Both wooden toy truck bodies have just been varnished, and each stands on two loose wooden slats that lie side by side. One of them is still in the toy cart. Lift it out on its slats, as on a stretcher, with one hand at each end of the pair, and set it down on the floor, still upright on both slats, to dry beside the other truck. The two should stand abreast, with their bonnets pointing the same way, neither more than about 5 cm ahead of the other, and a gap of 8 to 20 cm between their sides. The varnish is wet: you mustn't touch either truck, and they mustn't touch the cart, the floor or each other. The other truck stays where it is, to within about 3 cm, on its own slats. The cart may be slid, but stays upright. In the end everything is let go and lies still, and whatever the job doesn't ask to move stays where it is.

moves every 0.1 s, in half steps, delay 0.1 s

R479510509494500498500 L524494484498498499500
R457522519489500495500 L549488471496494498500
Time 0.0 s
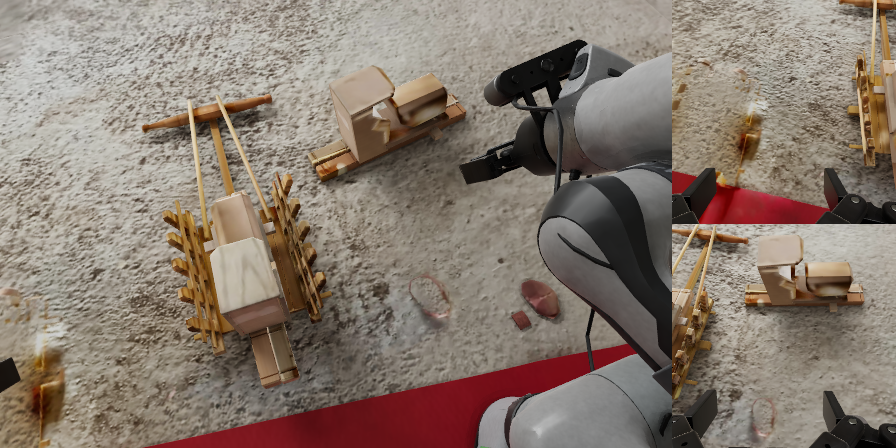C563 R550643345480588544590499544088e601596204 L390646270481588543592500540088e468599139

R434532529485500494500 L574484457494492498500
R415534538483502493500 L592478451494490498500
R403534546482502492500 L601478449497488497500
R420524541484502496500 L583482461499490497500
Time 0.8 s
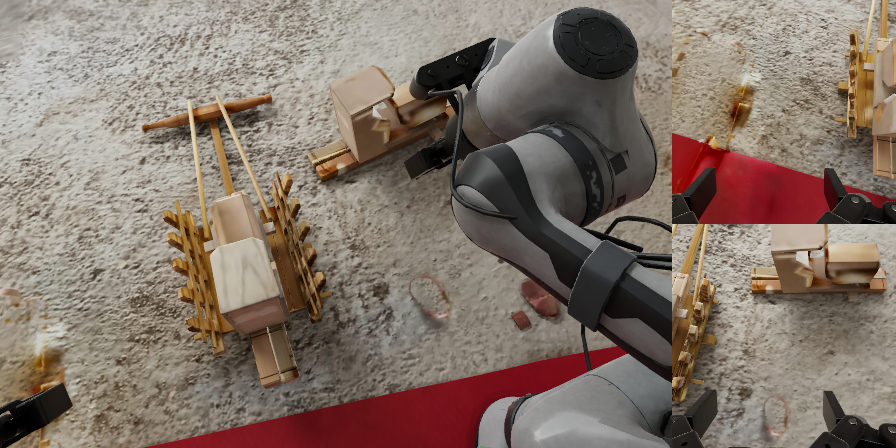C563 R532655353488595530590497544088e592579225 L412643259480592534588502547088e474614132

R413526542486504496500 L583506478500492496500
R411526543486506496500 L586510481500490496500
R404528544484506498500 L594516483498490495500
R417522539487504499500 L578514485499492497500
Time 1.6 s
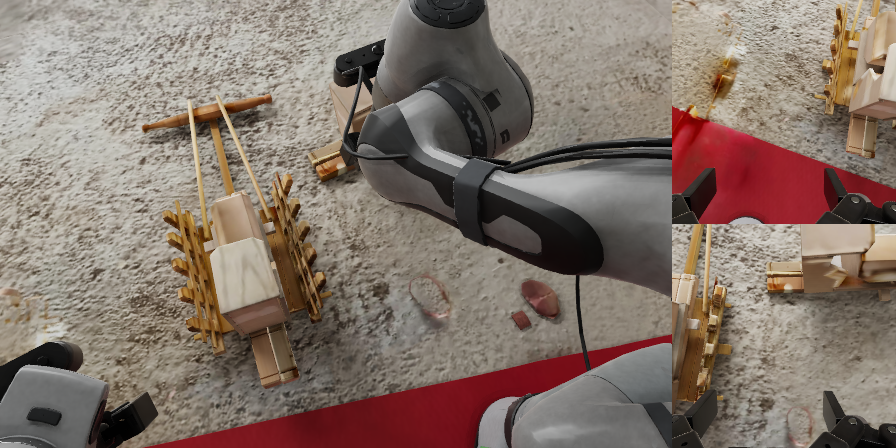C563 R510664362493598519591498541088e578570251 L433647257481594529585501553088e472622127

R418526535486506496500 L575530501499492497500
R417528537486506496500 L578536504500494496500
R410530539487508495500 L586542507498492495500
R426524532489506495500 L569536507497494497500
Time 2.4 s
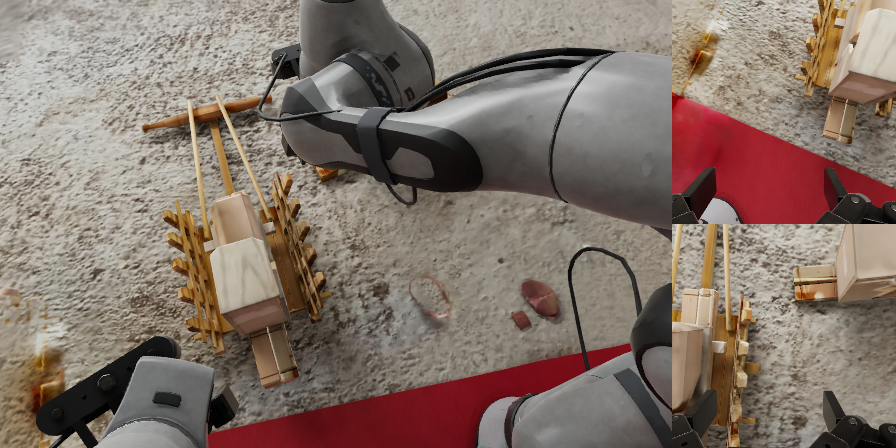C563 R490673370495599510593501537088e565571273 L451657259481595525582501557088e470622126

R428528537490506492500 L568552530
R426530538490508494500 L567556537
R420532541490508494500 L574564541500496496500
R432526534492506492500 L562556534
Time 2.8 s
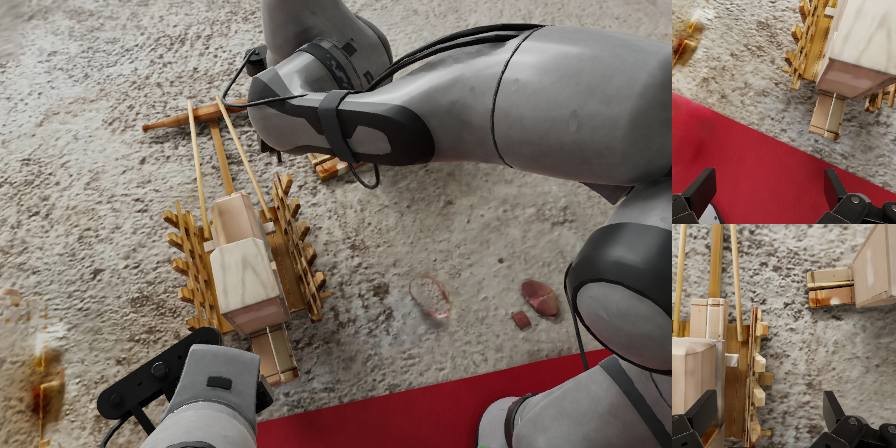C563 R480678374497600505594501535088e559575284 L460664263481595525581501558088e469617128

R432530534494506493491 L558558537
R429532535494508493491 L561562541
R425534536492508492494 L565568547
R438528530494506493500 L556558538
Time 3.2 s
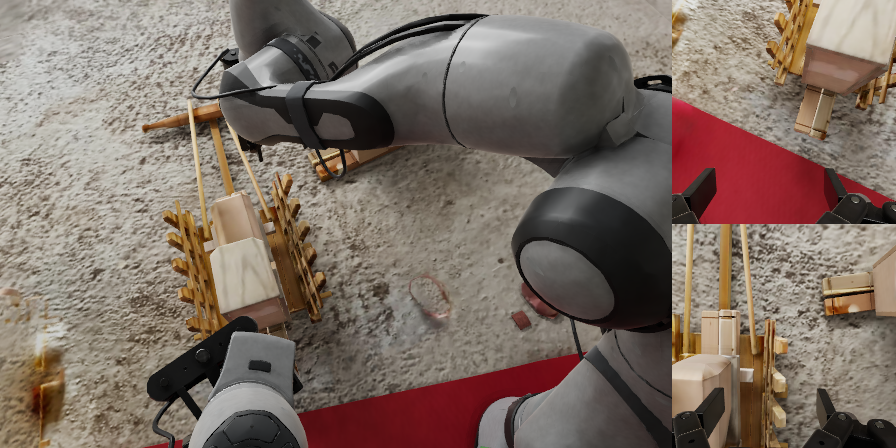C563 R469684378498600501595501533079e551582295 L468674269481595525581501558088e471610132

R435532531494506493500 L552560541499500497500
R432536533494508493500 L550562547e537450561
R428540533492508492500 L554570553499502497500e544448570
R423550533492506492500 L551578554499504497500
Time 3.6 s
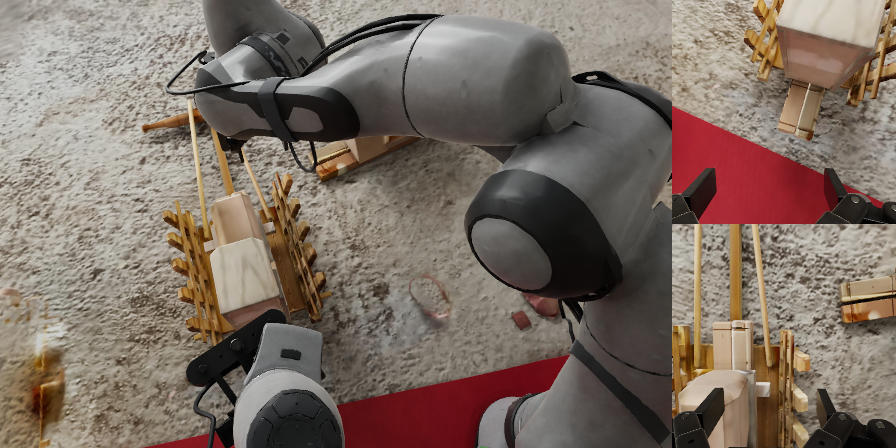C563 R461689380499600498595501531079e545589302 L472682273481595525582501558088e474605138

R422558532492506492500 L547584554499508497500
R431554530492506492500 L542574545500510496500
R435560527492504492500 L533576542500514496500
R437564526492504492500 L525578539500518496500
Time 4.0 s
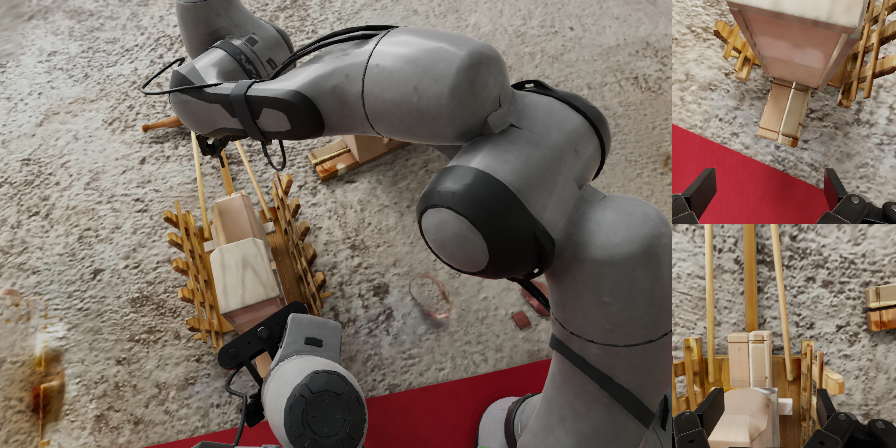C563 R450699382501600492596502529079e536601309 L477694280482595526584501554088e479597149

R447554523494504493500 L519568532500516496500
R451562519494502493500 L506572526501520498500
R455570514494500493500 L494574524501522498500
R468552510497500492500 L493558517501518498500
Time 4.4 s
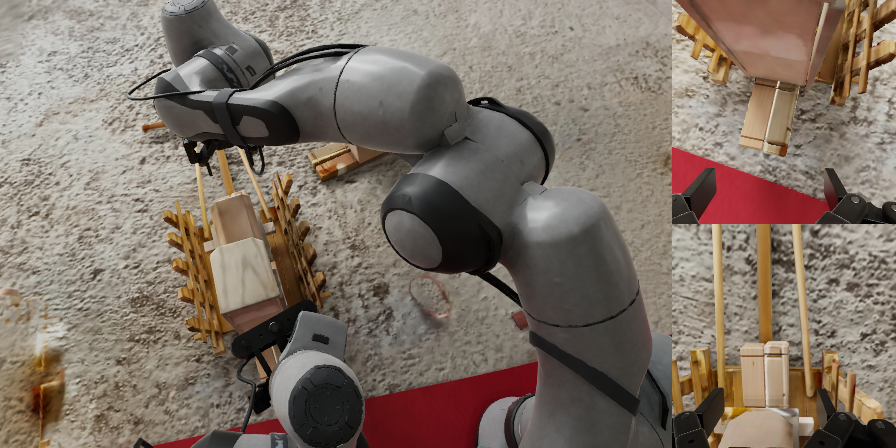C563 R443709383501599487596502529079e530612314 L476704284483594528589502546088e480591159

R474558506497500492500 L485558511502520496500
R479554504497498492500 L484554508503520497500e495462569
R485542505499500493500 L487546505503518497500e498472558
R490540504499498493500 L484544502503516499500
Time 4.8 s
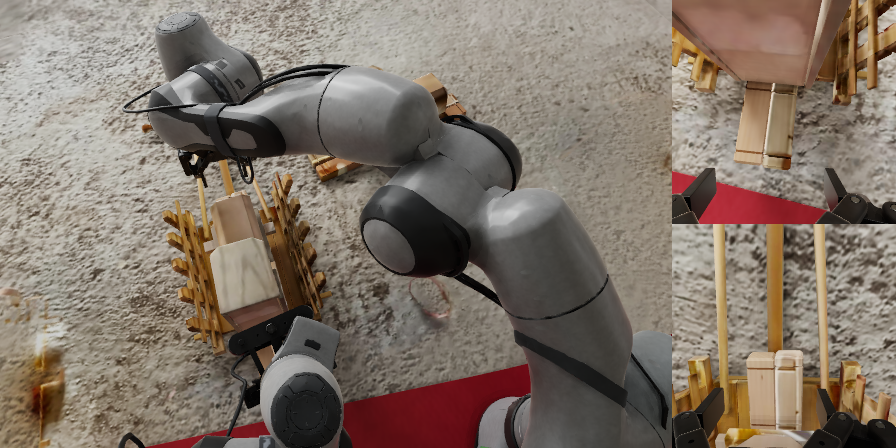C563 R439717382503599484595502530079e526621316 L473711285486594530592501539088e480586168

R495536502500498494500 L485536505503514499500
R499532502500498494500 L487532505503512499500
R501524503 L490528504503510499500
R502520505 L494524504501508498500
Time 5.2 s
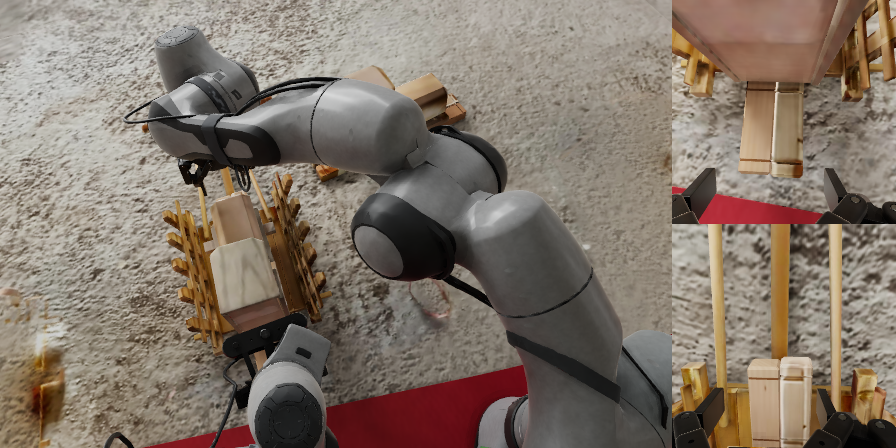C563 R438722381504598483595502530079e525625317 L471715285487594532594501534088e480583175

R502516505 L498522506501506498500
R502516505 L498520506
R501516507 L500520506
R501518507503498497500 L500518506e501494539
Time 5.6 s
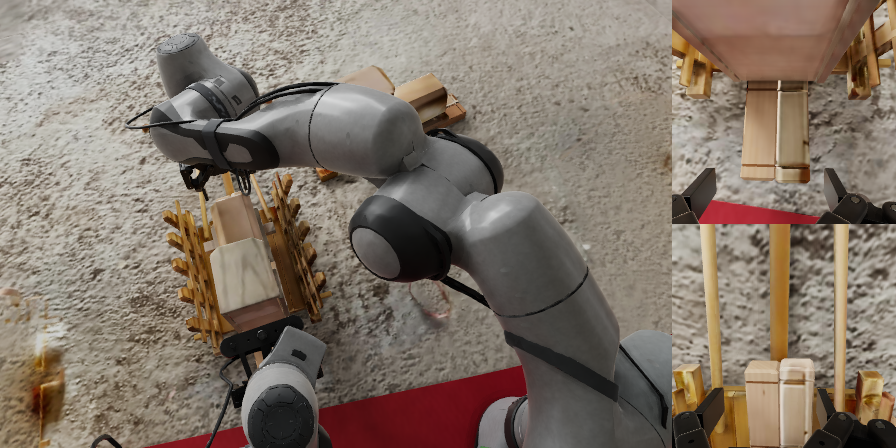C563 R439725380505598482595501530079e524627317 L469718286488594532594501533088e479581182

R501516509 L501516507503504497500e503496534
R500512511 L504510506
R497506512 L508504508
R497502512505498498500 L510500508
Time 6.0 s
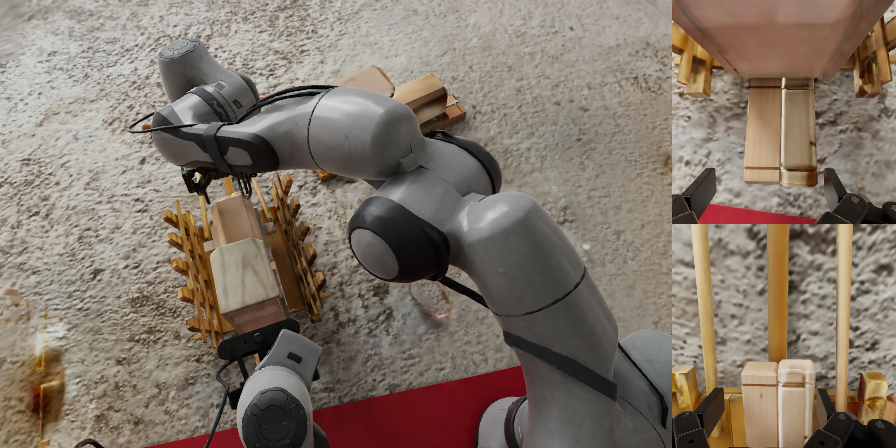C563 R439727379505598481595501530079e524628317 L468720285488594532595501532088e479581185

R496498514505498498500 L510496508
R498498510 L510496508
R500500506 L508498508
L505498504
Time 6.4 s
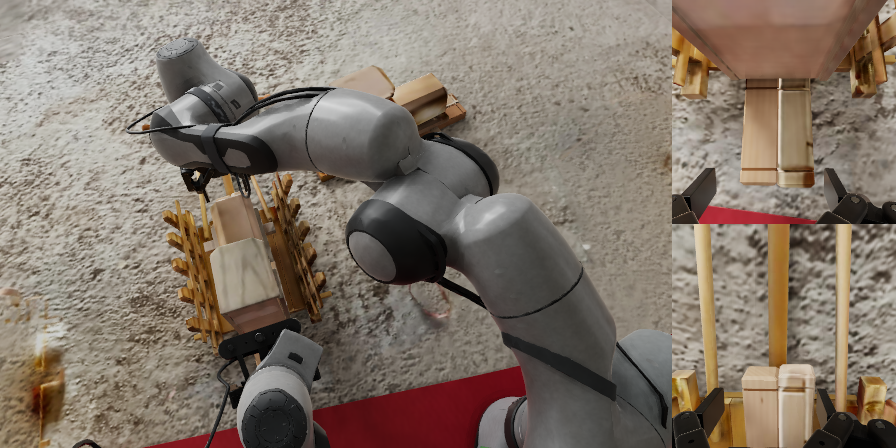C563 R438727381505598483595500531079e523628317 L469720286489594533595500531088e479581185

hold
hold
hold
hold
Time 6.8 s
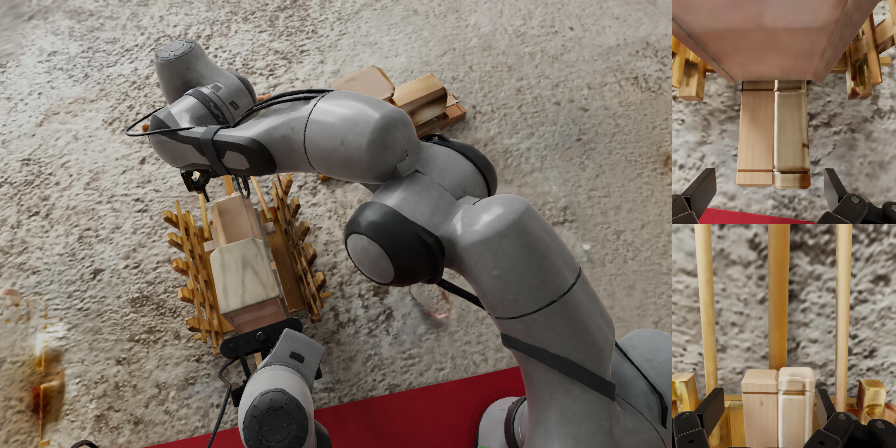C563 R439727381506598484595499531079e523629317 L470720286489594533595500531088e479581185

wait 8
R505500498 L501502498
R512502496499502502500 L502504496499502502500
R517504496 L502506494499504502500
R518504494 L502506494
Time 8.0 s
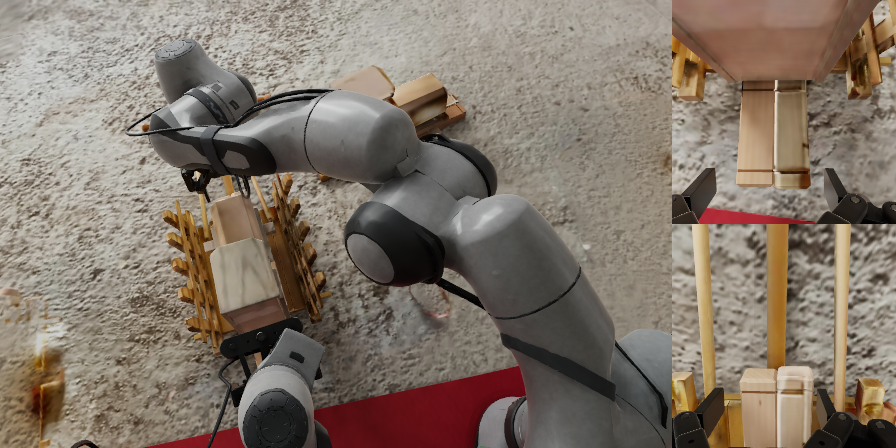C563 R440728381507598483595499531079e523629317 L470720286489594533595500531088e479581186

R516508494 L502512496
R509510493 L501516498
R506512492 L499520502
R504514491 L498522504
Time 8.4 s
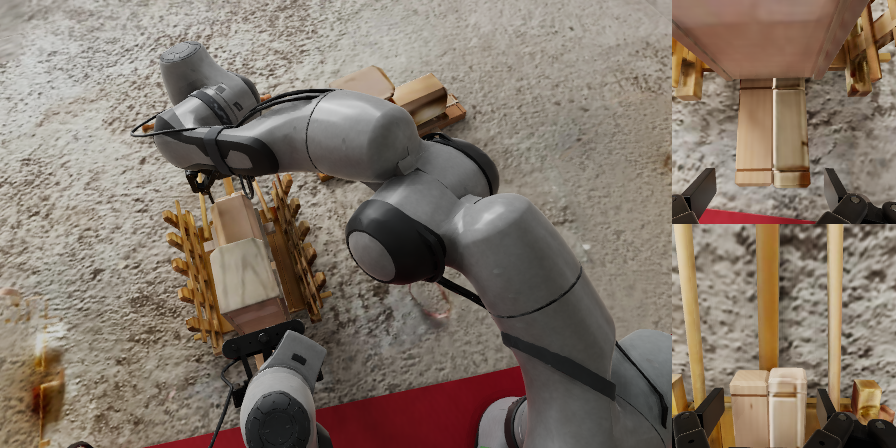C563 R441730381507598483595499531079e524629317 L469722286488593534595501530088e479580188

R503510493 L502518505
R505512493 L504518506e505500535
R505514493 L508518508e507502535
R504512495 L508514508
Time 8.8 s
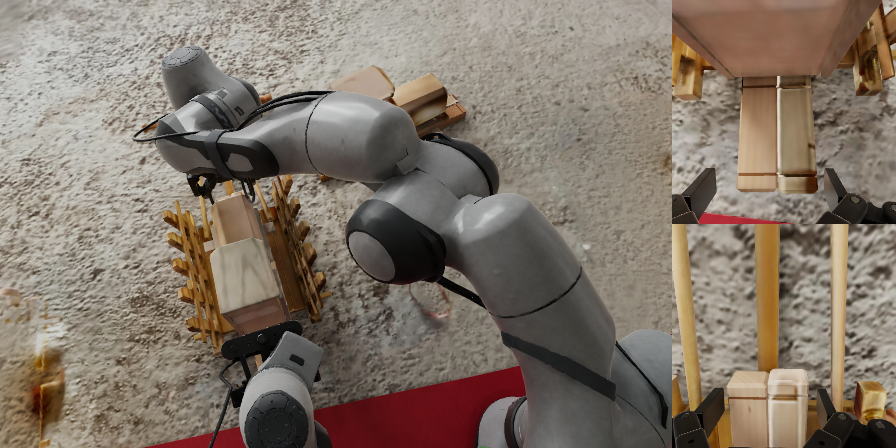C563 R441732380507598483595499531079e524629317 L469724286489594533595501530088e480580193

R504514495 L507516509
R504516495 L505516509
R503514497 L506514507
R503512499 L507510505
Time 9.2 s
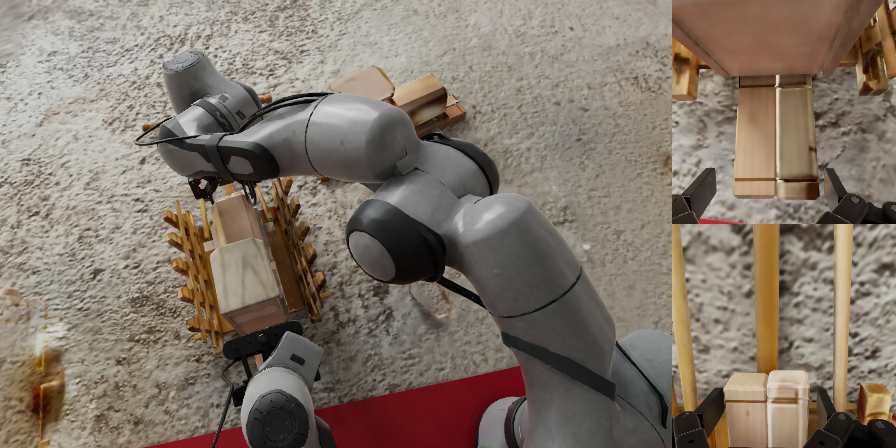C563 R441733379507598482595499531079e524629317 L468726287488594533595502530088e480581197

R503508499 L508504506
R500504500 L509502504e500500504
R500504500 L510500502
L508500501
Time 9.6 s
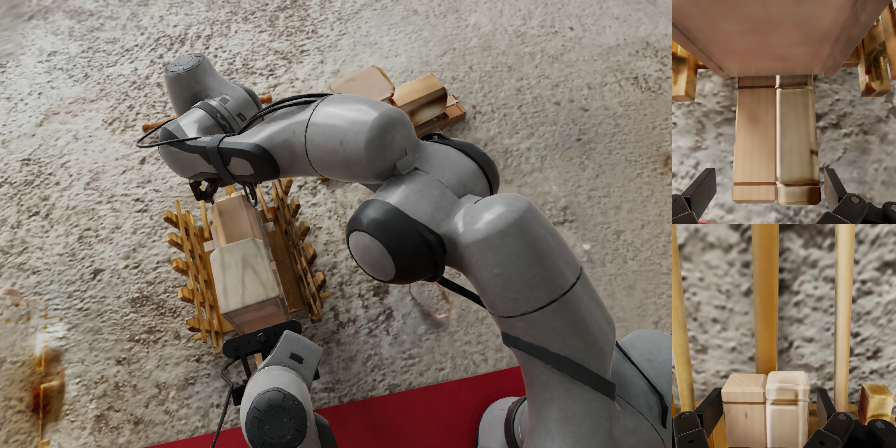C563 R441734379507598483595499531079e524629317 L469727288489594533595501530088e480581198

L508502501
R503498497 L504502500
R504494495
R502492496
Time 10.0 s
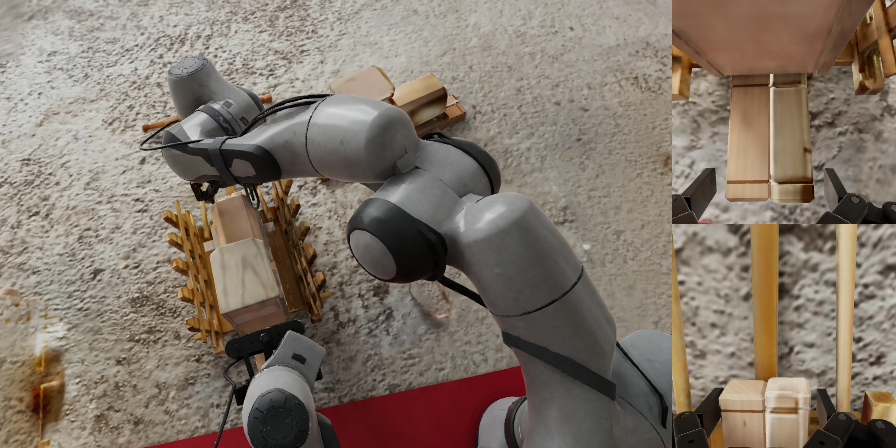C563 R441735380505599484595500530079e524628317 L470727288489594533596501529088e480581198

R502492496
R501494498
hold
hold
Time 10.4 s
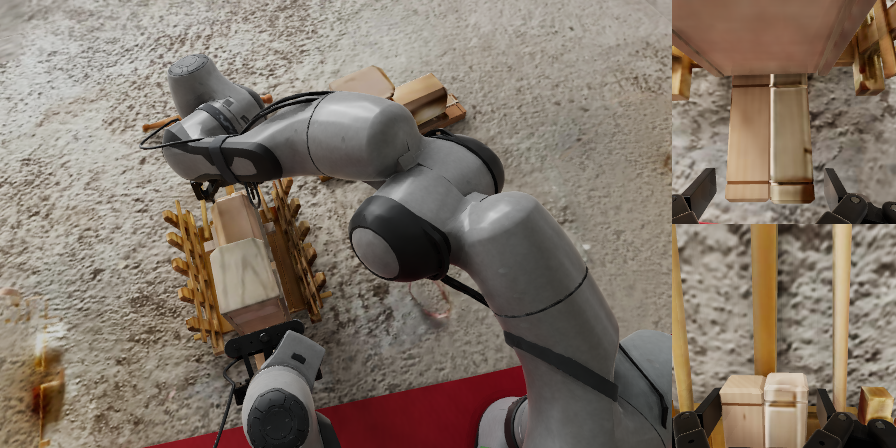C563 R442734380506599484595500530079e525627317 L469727288489594533596501529088e480581198

R497504497
R497504497
R496502498
R496502500
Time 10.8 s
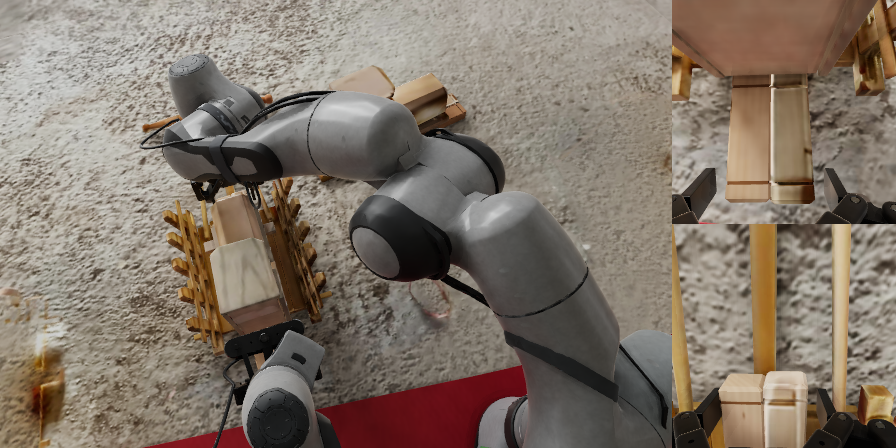C563 R442734379505598483595500530079e525626317 L469727288489594533596501529088e480581198

hold
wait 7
R497502501500502500460 L500500500500500500460
R497502501500502500460 L500500500500500500460
R497502501500502500460 L500500500500500500460
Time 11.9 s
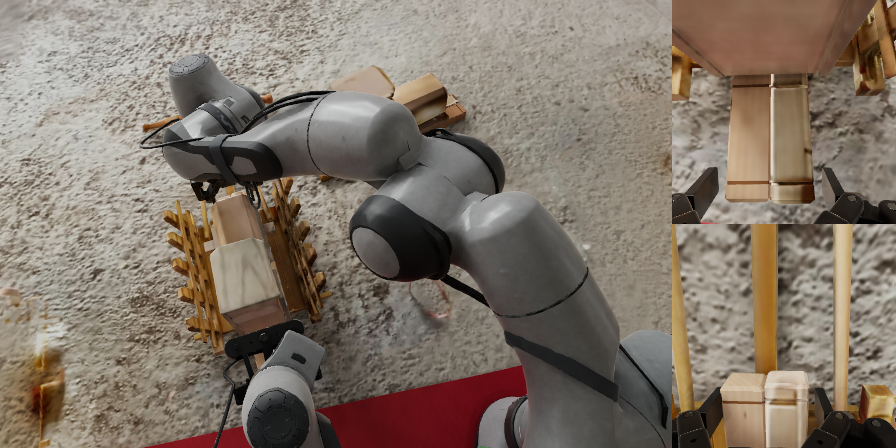C563 R441734379505598483595501530066e525626317 L469727288489594533596501530071e480581198

R502504501501500498460 L500500500500500500460
R502506501501500498460 L500500500500500500460
R502506501501500498460 L500500500500500500460
R502506501501500498460 L500500500500500500460
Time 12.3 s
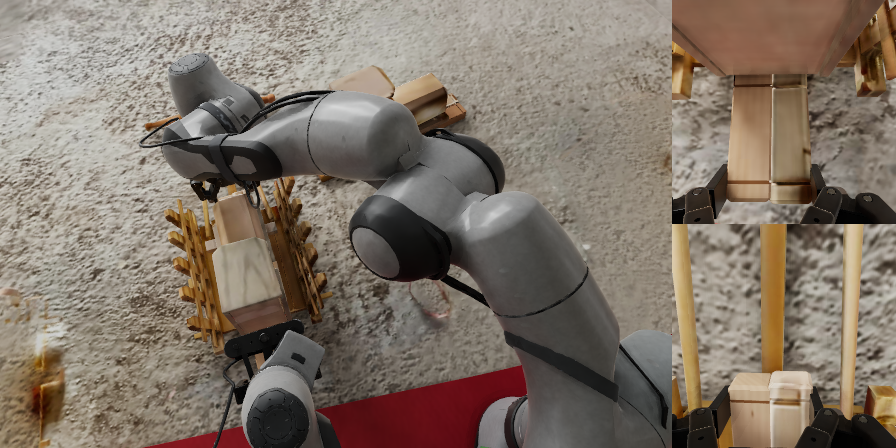C563 R441733379505598483595501530065e525626317 L469727288489594533596501530066e481581198

R502506501
R502506501
R502506501
R502506501
R502498501 L500492500
R502490501 L500484500
R502472501 L500466500
R502454501 L499450502
R499454502 L499456502
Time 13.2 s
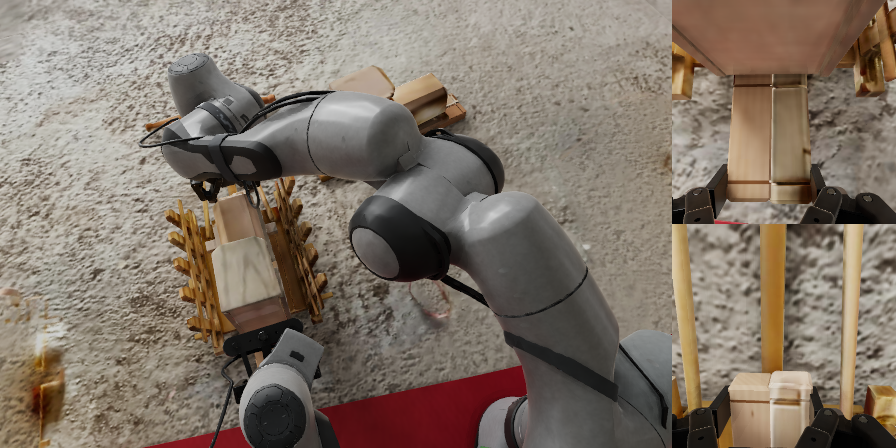C563 R442734379506598482595500530065e525627317 L470724287491595531596499529066e481581193

R498454506 L498466506
R495454507 L495478507505500504490
R494456508 L495484507505500504490
R494456508 L495486507e503504482
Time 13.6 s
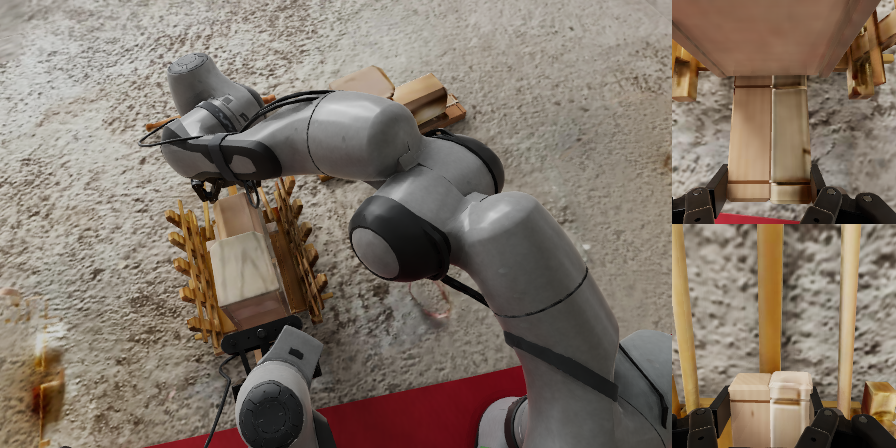C563 R442733379506598482595500530065e525626317 L470722287491594532596499529066e481581188

R495458507 L496488505
R498464504 L499490502
R503476499 L501494498
R503488497 L502500496
